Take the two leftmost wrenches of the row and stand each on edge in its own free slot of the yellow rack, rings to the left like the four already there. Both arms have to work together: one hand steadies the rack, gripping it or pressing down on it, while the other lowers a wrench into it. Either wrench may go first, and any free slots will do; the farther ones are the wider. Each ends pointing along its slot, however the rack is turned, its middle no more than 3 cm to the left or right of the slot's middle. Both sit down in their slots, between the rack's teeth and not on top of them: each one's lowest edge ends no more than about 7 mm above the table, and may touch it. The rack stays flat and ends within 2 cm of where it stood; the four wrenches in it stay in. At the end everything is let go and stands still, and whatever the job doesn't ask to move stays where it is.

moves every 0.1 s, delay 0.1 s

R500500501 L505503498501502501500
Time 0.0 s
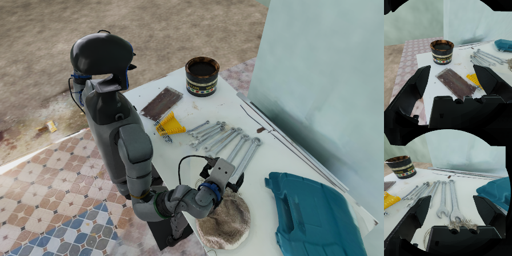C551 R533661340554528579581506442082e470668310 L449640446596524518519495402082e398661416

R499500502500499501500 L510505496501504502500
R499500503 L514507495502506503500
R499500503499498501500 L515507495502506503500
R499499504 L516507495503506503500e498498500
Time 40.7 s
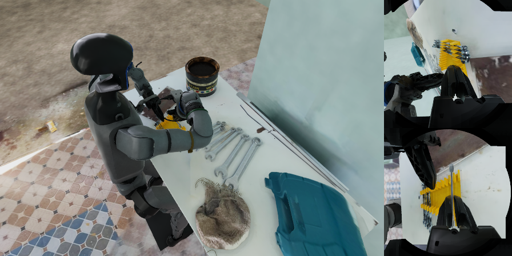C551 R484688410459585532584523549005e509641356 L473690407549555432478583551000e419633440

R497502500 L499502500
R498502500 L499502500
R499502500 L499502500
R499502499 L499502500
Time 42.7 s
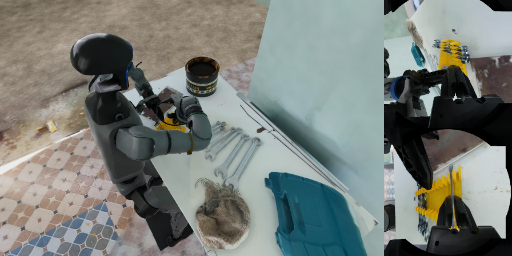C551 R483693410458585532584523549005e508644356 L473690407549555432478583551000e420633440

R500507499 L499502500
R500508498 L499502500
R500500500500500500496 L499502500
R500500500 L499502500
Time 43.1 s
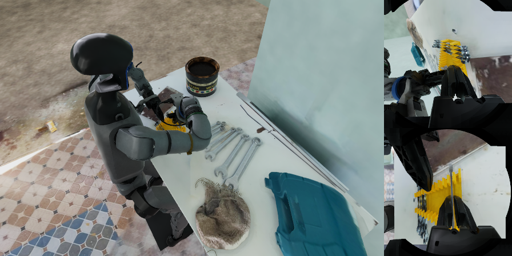C551 R483693411457584533583523550005e508644356 L473690407549555432478583551000e420633440

L499502500
L499502500
R501501500500500500514 L499502500
R501501500500500500509 L499502500
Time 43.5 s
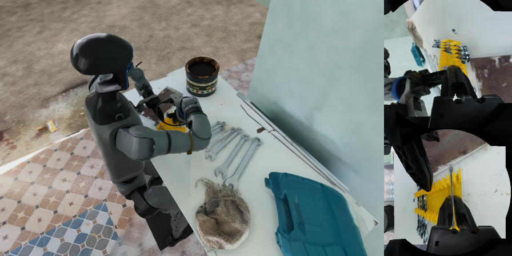C551 R483693411457584533583523550006e508644356 L473690407549555432478583551000e420633440

R500500500500500500505 L499502500
L499502500
L499502500
L499502500
R500496500 L499500500
R501491501 L499498500
R510476493502504501500 L504486504508499502500
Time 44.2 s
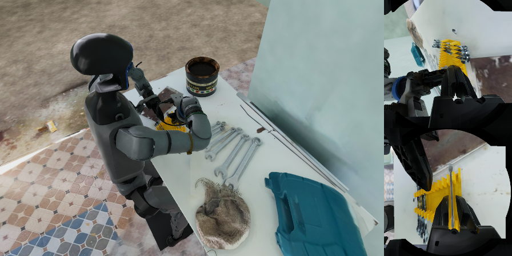C551 R483693411457584533584523550014e508643355 L473690407549555432478583551000e419633440

R518463485503508503500 L509474509515497504500
R516468483503508503500 L512476505513497503514
R506479486503505504500 L513484496506499501507
R505488489503504503500 L513493496504499501500
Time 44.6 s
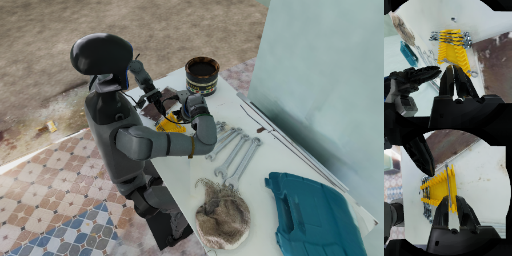C551 R489684406459583538587523543014e512640349 L475685411547568444472571564006e418628440

R508489489503505502500 L516492497504499500500
R508490490503505502500 L516492497504499500500
R508490489502505502500 L516492498504499500500
R508490489502505502500 L516493498504499499500
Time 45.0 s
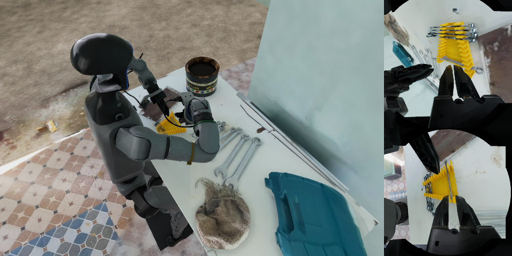C551 R492681402459581543589524538014e513640342 L479685410545574450469565569005e421629440

R506492493502503502500 L513493498
R505492493502503502505 L513493498502499499506
R506492492503504502505 L514492498503499499506
R509491489503505502500 L517492498504499499500
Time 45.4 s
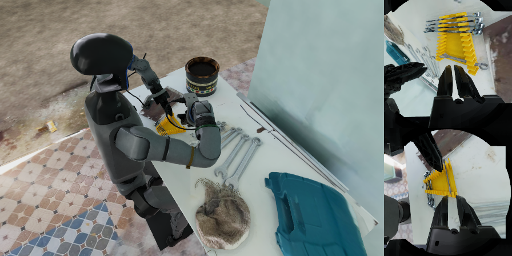C551 R494679399460580546590525535016e513639338 L482685410544577455468561573008e424630441

R509490490503505502500 L517492499504499499500
R508489490503505502500 L517492498504499499500
R508490490503505503500 L517492499504498499500
R509490489503505502500 L517492499504498499500
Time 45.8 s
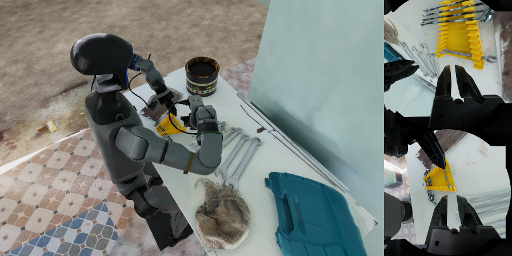C551 R498677394462578550592526529018e513638332 L486684411543581461466555577010e428631442

R506492493502503502500 L513492499503499499500
R505492493503503502500e497502490 L514492498503499499508
R507491492503504502500e496503488 L515492498504499499508
R511491489503506501500 L518492498504499499500
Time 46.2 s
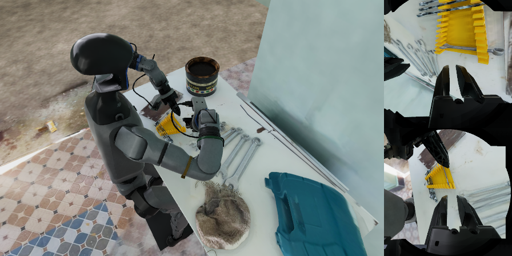C551 R499675391461575553592529526018e512638327 L490684411542584467464549579015e432631442

R513490489502507500500 L517492499505499499500
R511490489503507501500 L517493499505498500500
R510490489503506502500 L517493499505498500500
R508491492503505502500 L515493499504499500500
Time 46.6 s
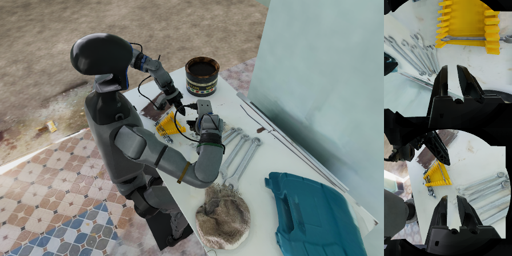C551 R504673387466574558594529519018e511637321 L495683411541587474463542583017e437632441

R507492494503505502500 L516493499504499500500e514504497
R507493494503506503500 L518493499505499500500e517505496
R509493493504507503500 L522491498506499499500
R509493493504508502500 L522491499507498499500
